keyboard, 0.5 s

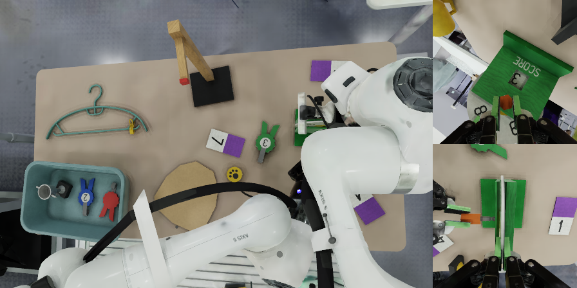R 159 697 89, -8 100 1, 5 0 100, 5. L 133 749 22, 36 51 78, -83 56 1, 20. Camera 860, -19 98 6, 98 19 0

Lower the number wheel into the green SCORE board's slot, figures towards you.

R> x5 L> d1 f1 w11 x20
